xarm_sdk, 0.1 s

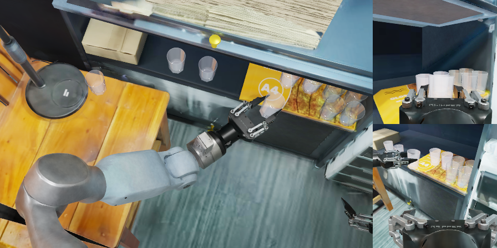R 295 -339 128, 78 19 -60, 26 -97 2, 104. L 538 -173 95, 51 -86 -4, -86 -51 0, 47. Camera 124 84 1196, 33 -3 -95, -9 -100 0
right.set_servo_cartesian([295.3, -339.4, 128.0, 177.7, -53.3, 16.8])
right.set_gripper_position(850)
left.set_servo_cartesian([538.4, -172.8, 95.4, -178.2, -87.8, -60.8])
left.set_gripper_position(384)

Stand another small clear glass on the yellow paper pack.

left.set_servo_cartesian([534.9, -208.3, 94.7, -5.4, -86.8, -237.0])
left.set_gripper_position(249)
